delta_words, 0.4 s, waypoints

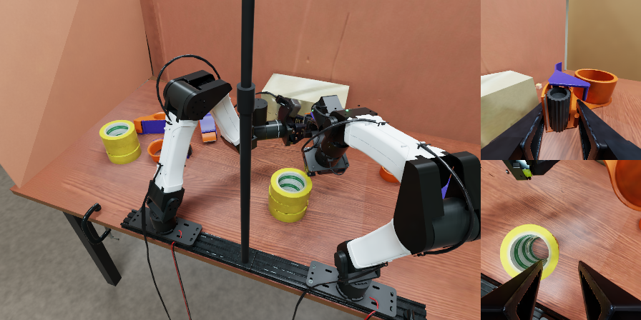R 209 572 590, -3 92 38, 99 -3 13, 50. L 213 546 767, 98 0 18, 18 1 -98, 41. Camera 733, 0 67 74, 100 0 0

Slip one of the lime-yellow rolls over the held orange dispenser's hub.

R left 3 down 6 near 6 tipaway 0 open 1 L right 1 tipaway 0 close 41
